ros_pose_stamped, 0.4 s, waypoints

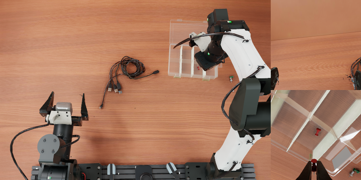R 387 -240 81, 1 0 -100, 49 -87 1, 7. L 244 240 173, 100 -3 -9, -4 -99 -13, 93. Camera 43 19 881, 30 1 -96, -1 -100 -1
right_pose: {position: {x: 0.3866, y: -0.2403, z: 0.0806}, orientation: {x: 0.968, y: 0.252, z: 0.006, w: 0.002}}
right_gripper: {position: 0.0069}
left_pose: {position: {x: 0.2442, y: 0.2398, z: 0.1735}, orientation: {x: -0.735, y: 0.060, z: -0.674, w: 0.034}}
left_gripper: {position: 0.0932}

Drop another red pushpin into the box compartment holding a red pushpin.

right_pose: {position: {x: 0.3904, y: -0.2338, z: 0.0417}, orientation: {x: 0.973, y: 0.232, z: -0.007, w: 0.000}}
right_gripper: {position: 0.0173}
left_pose: {position: {x: 0.2442, y: 0.2398, z: 0.1736}, orientation: {x: -0.735, y: 0.060, z: -0.675, w: 0.034}}
